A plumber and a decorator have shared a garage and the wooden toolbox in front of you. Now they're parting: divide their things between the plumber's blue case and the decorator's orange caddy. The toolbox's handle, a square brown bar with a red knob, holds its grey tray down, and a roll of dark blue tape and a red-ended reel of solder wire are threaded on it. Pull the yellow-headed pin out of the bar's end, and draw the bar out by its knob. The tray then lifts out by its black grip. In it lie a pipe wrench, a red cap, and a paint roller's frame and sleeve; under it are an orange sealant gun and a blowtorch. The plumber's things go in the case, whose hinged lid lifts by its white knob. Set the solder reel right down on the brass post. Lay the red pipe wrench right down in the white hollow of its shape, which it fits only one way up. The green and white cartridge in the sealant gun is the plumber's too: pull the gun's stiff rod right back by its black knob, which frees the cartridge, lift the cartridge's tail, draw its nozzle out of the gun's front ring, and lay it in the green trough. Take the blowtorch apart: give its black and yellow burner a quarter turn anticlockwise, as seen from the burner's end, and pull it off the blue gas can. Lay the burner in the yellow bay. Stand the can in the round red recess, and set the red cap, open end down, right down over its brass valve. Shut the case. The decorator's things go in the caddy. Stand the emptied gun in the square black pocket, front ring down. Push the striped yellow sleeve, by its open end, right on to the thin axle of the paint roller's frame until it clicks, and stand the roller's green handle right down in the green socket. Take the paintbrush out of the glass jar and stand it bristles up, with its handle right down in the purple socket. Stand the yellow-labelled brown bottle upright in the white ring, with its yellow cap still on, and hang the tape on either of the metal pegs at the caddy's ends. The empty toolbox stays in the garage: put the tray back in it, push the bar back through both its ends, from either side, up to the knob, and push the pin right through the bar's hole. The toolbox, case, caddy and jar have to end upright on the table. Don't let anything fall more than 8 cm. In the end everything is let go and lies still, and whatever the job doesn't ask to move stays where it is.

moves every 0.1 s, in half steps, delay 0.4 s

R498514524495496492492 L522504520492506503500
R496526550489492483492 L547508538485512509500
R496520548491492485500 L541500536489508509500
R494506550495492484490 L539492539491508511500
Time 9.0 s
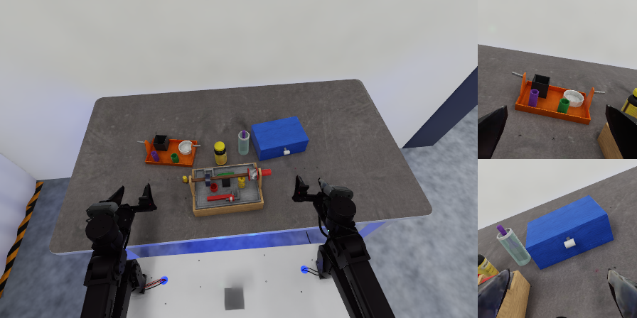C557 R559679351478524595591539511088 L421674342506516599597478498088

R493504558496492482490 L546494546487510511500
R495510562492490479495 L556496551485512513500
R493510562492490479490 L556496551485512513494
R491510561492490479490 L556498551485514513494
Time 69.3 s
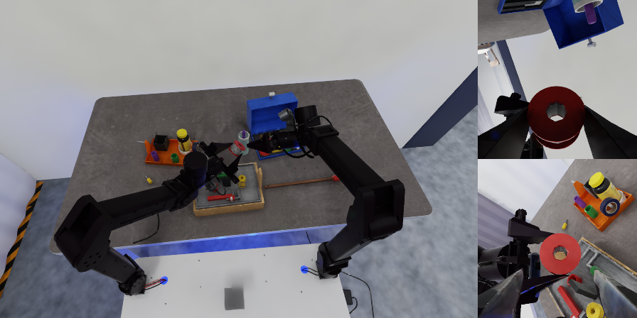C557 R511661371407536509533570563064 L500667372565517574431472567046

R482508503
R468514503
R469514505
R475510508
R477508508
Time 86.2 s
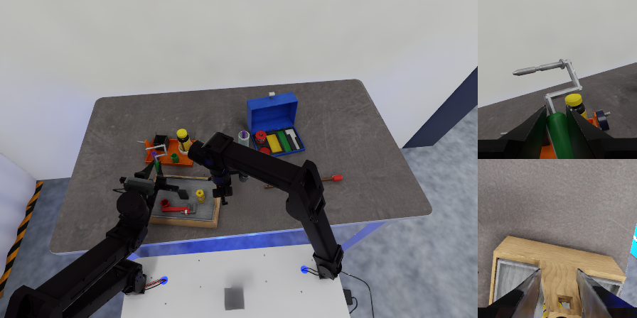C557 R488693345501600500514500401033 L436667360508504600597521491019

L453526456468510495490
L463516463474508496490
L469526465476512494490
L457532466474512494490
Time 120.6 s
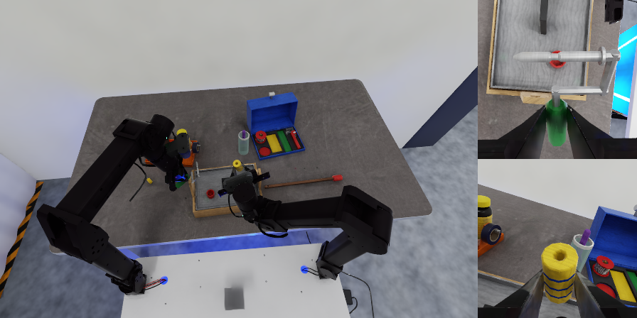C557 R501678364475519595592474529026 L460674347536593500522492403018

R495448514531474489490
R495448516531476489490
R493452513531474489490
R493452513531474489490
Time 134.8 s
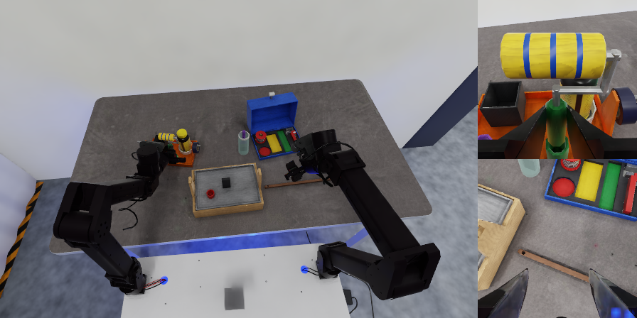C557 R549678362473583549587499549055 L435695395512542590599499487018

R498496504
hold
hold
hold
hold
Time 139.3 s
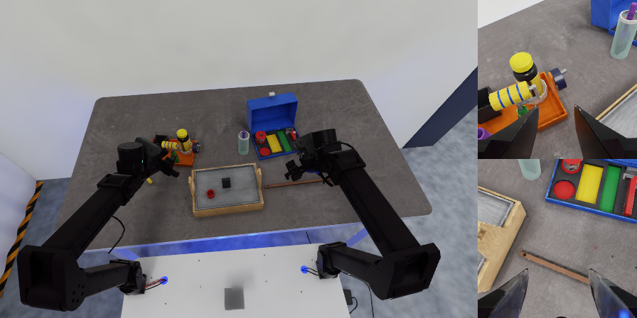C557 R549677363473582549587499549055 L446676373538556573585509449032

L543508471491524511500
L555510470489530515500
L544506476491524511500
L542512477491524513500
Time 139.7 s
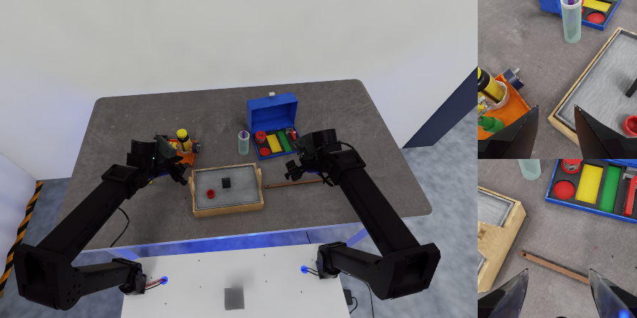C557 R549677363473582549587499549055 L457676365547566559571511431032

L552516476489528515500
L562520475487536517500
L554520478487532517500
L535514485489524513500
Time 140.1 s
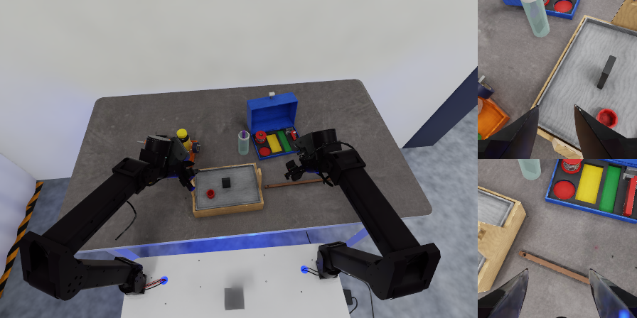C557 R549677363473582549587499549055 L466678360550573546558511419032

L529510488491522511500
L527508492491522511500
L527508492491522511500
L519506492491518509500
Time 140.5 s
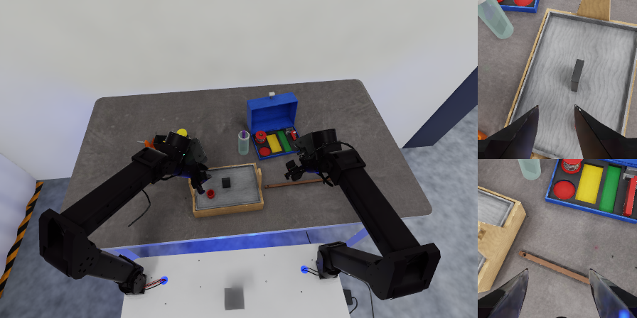C557 R549677363473582549587499549055 L478683357550582528540508408032

L517504493493516507500
L514502495494516505500
L514502497491516507500
L514502497491516507500
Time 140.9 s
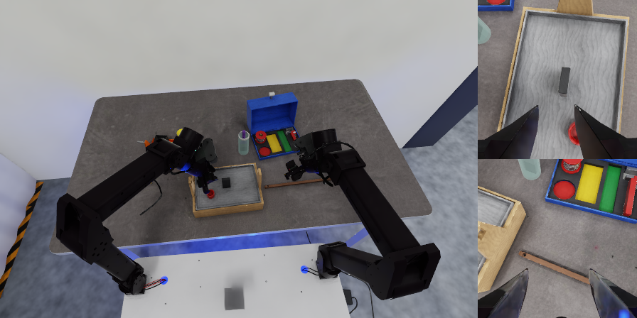C557 R549677363473582549587499549055 L482685356546587518528505404032

L516504495491516507500
L511502493494512503500
L505500492496508502500
L503496492
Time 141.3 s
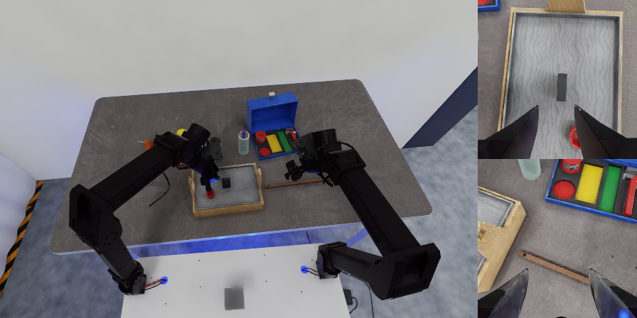C557 R549677363473582549587499549055 L485686357543589512521503402032

L502496494
L502496494
L502496494
L502498494
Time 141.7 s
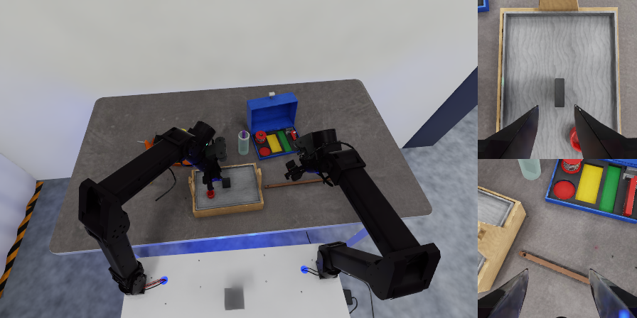C557 R549677363473582549587499549055 L486687357541591507514501401032

L502498496
hold
hold
hold
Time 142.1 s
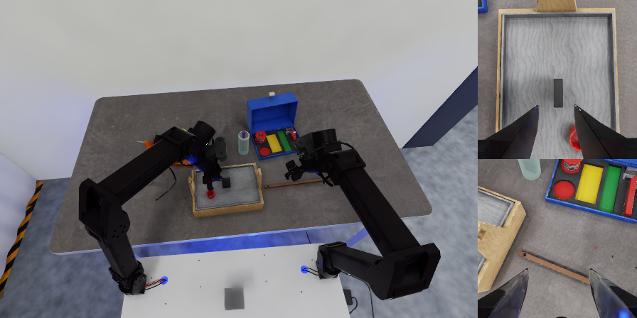C557 R549677363473582549587499549055 L486687357541591506513500401032

hold
L508516501
L514528503
L516532503
L512526505
L510522505
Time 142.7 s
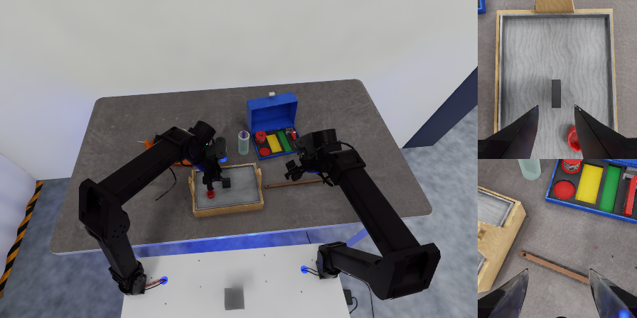C557 R549677363473582549587499549055 L487687356541591505513500401032

L508520505
L508520505
L506514504
L506516504
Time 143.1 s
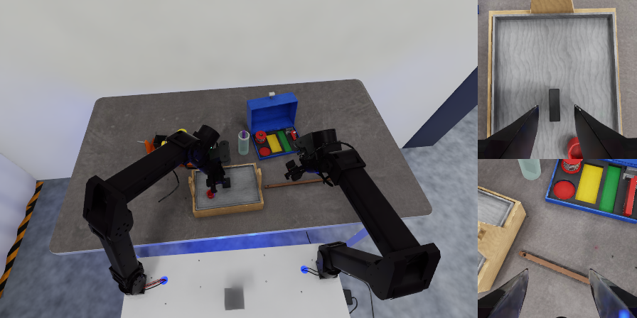C557 R549677363473582549587499549055 L489691356541591505512500401032

L504516504
L504516504
L500510504500498500468
L500506504500498500468
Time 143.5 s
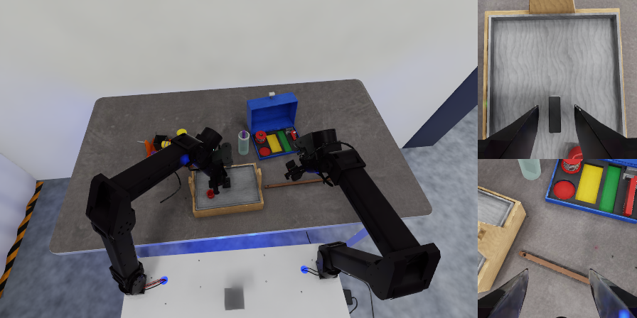C557 R549677363473582549587499549055 L491694357542591505512499401032

L498504502500498500481
L498504500500498502490
L498504500500498502490
L498504500500498502490
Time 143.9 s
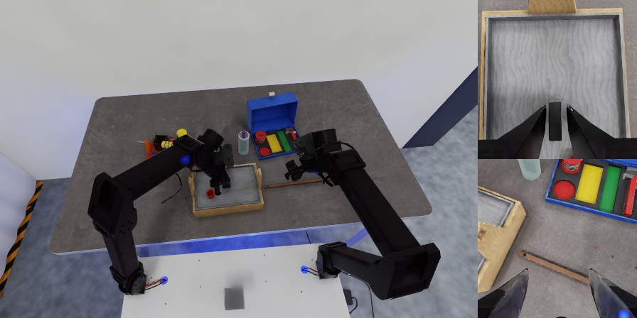C557 R549677363473582549587499549055 L492696357542591505512500401015

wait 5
L498492500
L498480500
L498460500
L500444500
L502428500
L500418498
L500414498
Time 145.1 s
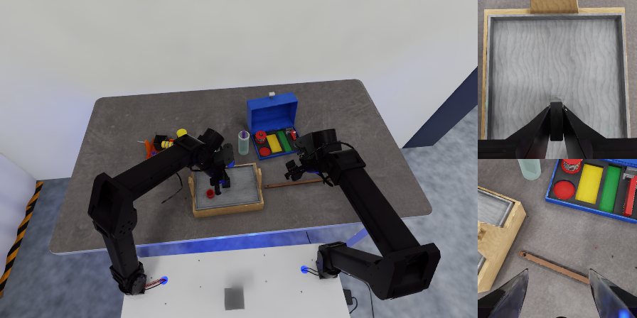C557 R549677363473582549587499549055 L491695357540591505513500401011

L498416496
L483428487
L466440477
L444456473500500500490
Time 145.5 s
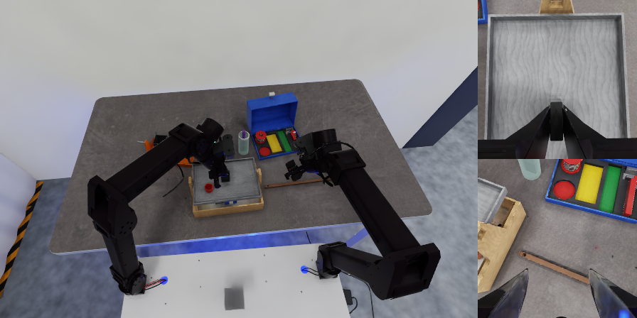C557 R549677363473582549587499549055 L492683357540591506514500401011

L434466474
L440478477504502498490
L437480481
L435478483506502495490
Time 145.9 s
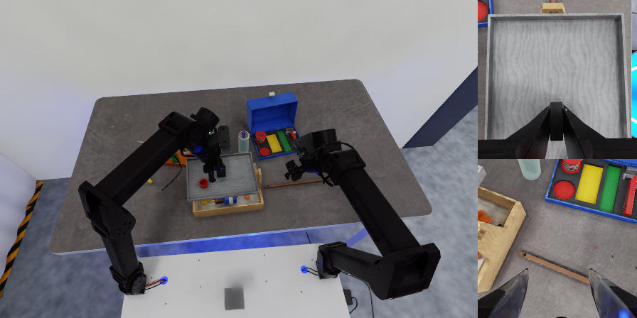C557 R549677363473582549587499549055 L487672355539592505514499401011

L439476485506500495490
L441476485507502493490
L437478487507502491490
L439480489507502493490
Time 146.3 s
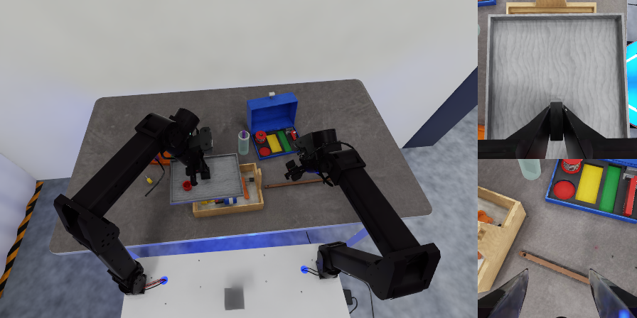C557 R549677363473582549587499549055 L474670351537593507515501401011

L441480489509504491490
L437482489509504491490
L441482491507504491490
L443484491507504491490
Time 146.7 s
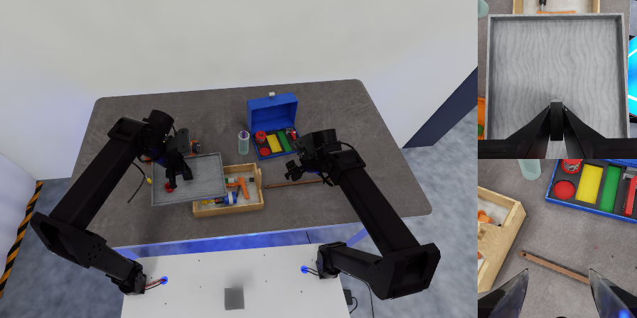C557 R549677363473582549587499549055 L461667349538592511518504402011

L439490491507506489490
L443490491509506491490
L445496491509506491490
L441502491507506491490
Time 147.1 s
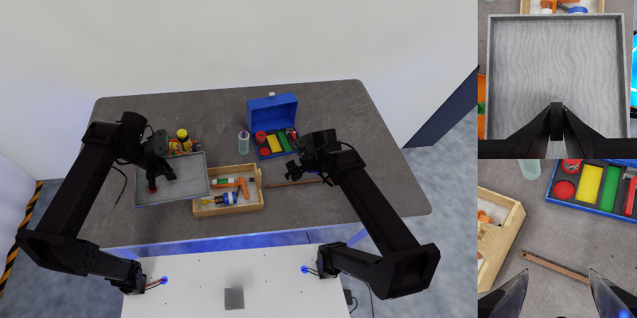C557 R549677363473582549587499549055 L449666349539591514519507402011

L447504492505506490490
L455520490503508492490
L457532488500510494490
L461532491500508496490
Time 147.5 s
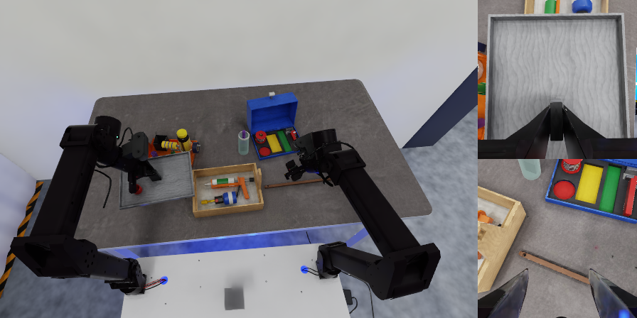C557 R549677363473582549587499549055 L435668348542589517519509402011

L473540490498510498490
L483552489496510500490
L485552489496508502490
L491554491496506502490
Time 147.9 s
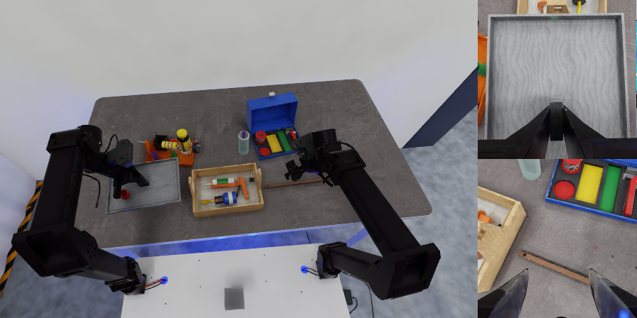C557 R549677363473582549587499549055 L424674346543589514517507402011

L497558492496506502490
L499552492496506502490
L500548498
L502546502
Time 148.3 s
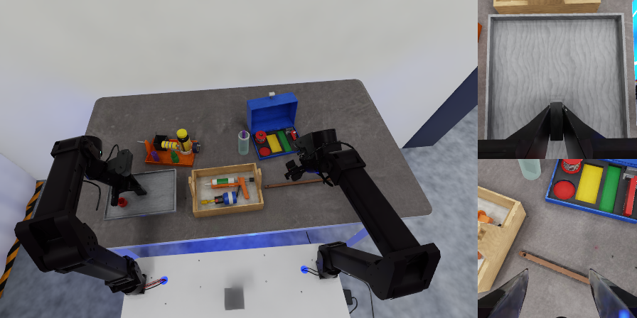C557 R549677363473582549587499549055 L420685343542590507512502401011

L504544504
L503520506
L504514504
L504514502
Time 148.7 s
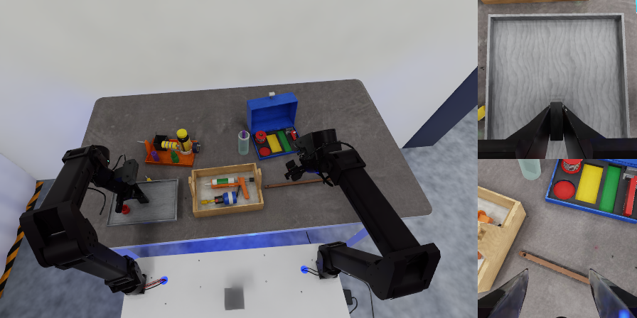C557 R549677363473582549587499549055 L420696341541591503510499400011

L504518502
L504512504
L504510502
L504508502
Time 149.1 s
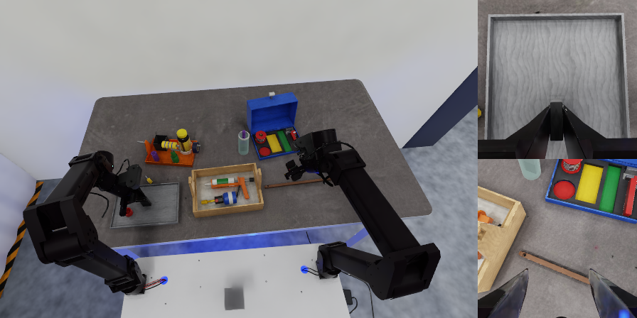C557 R549677363473582549587499549055 L419703342540592503509499400011

L504504502
L504502502
L504506500
L502506500
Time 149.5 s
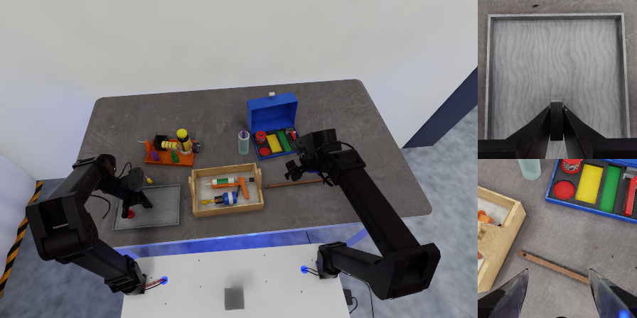C557 R549677363472582549587499549055 L419708342540592503509499400011

hold
hold
hold
hold
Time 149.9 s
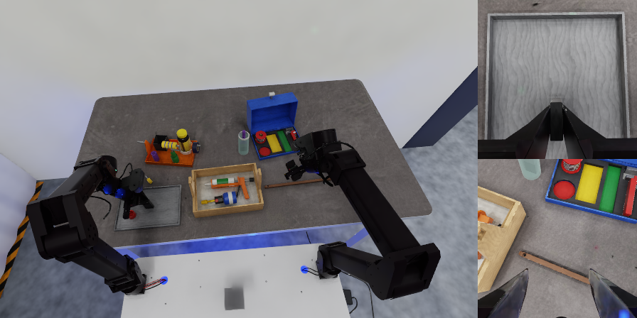C557 R549677363472582549587499549055 L420709342541591504509500400011

R476494496502488494500 L502502500500500498520
R451490492503478486500 L502502500500500498520
R436486493504470480500 L502498500500500498516
R436486493502470478500 L502492500
R438490493502468478500 L492464499
R440494493502468480500 L484436499
R464498497501480486500 L488450497
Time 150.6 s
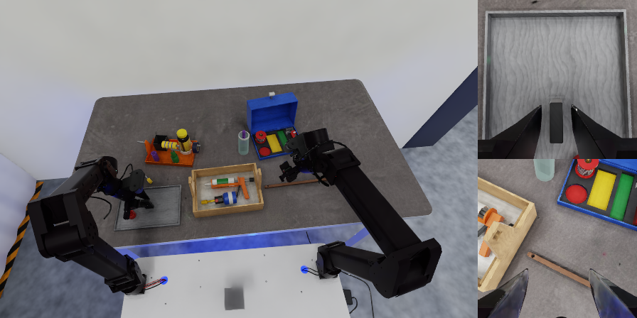C557 R542676362471583548581495558055 L420710342541591503509499400028

R464502499501478486500 L511454487510504501500
R452502498501472484500 L529446484522504506500
R440508497501464484500 L547448486533504509500
R442512499501462484500 L555466485535504509500
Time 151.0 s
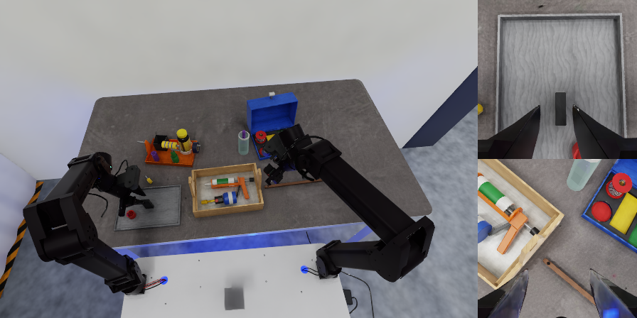C557 R530674360472586542567486573055 L418704342541591505510501400029

R444520503501462482500 L557478489537504511500
R442526503503462482500 L553478492541502511500
R443536505503464482500 L547480494541500511500
R441540507503464482500 L545480494541500511500
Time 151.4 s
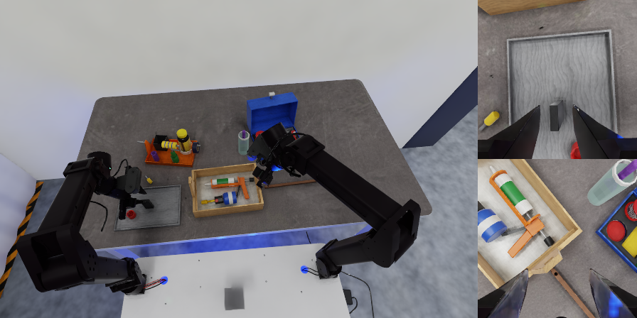C557 R520675360472588538550480584055 L424695339537591517505516402029

R443546509504468480495 L543482495539498511500
R445550509502470478495 L538482497539498511500
R465538509501480482500 L524486502530496506500
R467540507502482480500 L522484502530496504505
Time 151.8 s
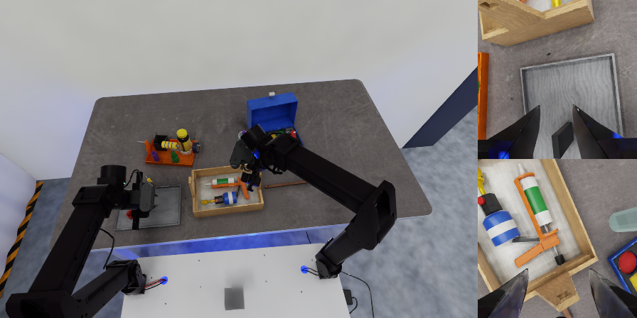C557 R509681360473591531526476593055 L434692336531587538499541409029

R461546507502482476500 L528484500532498507505
R466548503500486478500 L524484502530498504500
R468550501498488476500 L524482502532496505500
R465552505500488472500 L528480500536496505500
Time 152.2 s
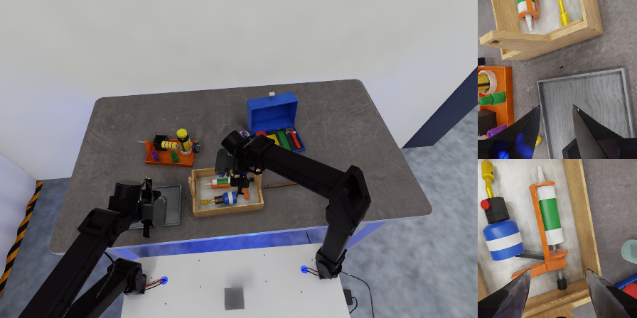C557 R500690361478594528508473596051 L441690334527580553494557418029

R472548502498490474500 L524480502530496504500
R492526497497494484500 L524478504532496503500
R504506500499500494500 L532476501540498505500
R504500500 L538472499546498506500
